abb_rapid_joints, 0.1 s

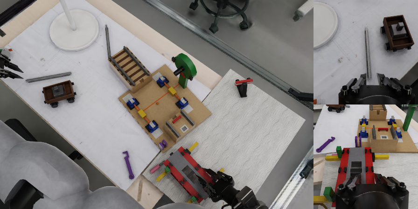R joints -72 62 14 118 -14 -27 -67, 294 13 53, 11 76 -64, 99 -15 0, 30. L joints 42 8 59 -47 -74 -35 64, 149 753 68, 32 -29 -90, -66 -75 0, 25. Camera 91 35 1016, 29 24 -93, 64 -77 0
T_ROB_R: MoveAbsJ [-71.9,62.3,14.1,118.5,-14.0,-27.0,-66.8], vmax, fine, tool0;
T_ROB_R: g_MoveTo 29.5;
T_ROB_L: MoveAbsJ [41.8,7.9,58.8,-46.5,-74.1,-35.4,63.6], vmax, fine, tool0;
T_ROB_L: g_MoveTo 24.5;

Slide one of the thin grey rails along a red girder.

T_ROB_R: g_MoveTo 19.1;
T_ROB_L: MoveAbsJ [39.1,6.3,63.5,-44.4,-75.7,-35.5,62.9], vmax, fine, tool0;
T_ROB_L: g_MoveTo 24.3;
